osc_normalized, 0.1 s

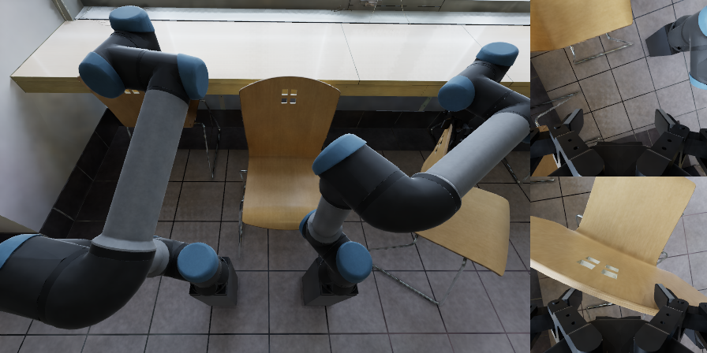R 367 -589 94, -4 -21 -98, -99 16 0, 85. L 340 316 168, 0 0 -100, -94 34 0, 84. Camera -192 48 684, 55 -1 -83, 0 -100 1

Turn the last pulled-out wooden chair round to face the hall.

[0.019, -0.012, 0.001, -0.001, -0.002, -0.021, -1.00, 0.000, 0.000, 0.000, 0.000, 0.000, 0.000, -0.99]
